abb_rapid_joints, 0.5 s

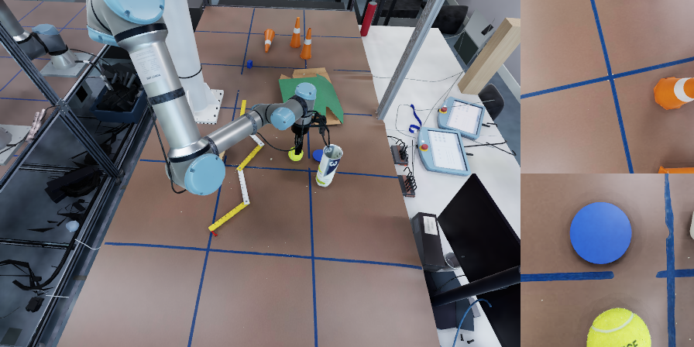R joints 48 -67 94 -84 120 53, 531 -335 81, 0 0 -100, -2 -100 0, 87. L joints -91 -84 -101 -94 -134 6, 476 810 246, 11 3 -99, -22 -97 -5, 87. Camera 421 -1128 995, -4 57 -82, 100 7 0
T_ROB_R: MoveAbsJ [48.3,-66.8,94.4,-83.8,120.3,52.6], vmax, fine, tool0;
T_ROB_R: g_MoveTo 87.2;
T_ROB_L: MoveAbsJ [-90.6,-83.7,-100.7,-94.1,-134.1,6.4], vmax, fine, tool0;
T_ROB_L: g_MoveTo 87.4;

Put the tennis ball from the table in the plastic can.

T_ROB_R: MoveAbsJ [46.0,-66.4,87.9,-76.7,118.9,54.8], vmax, fine, tool0;
T_ROB_R: g_MoveTo 87.3;
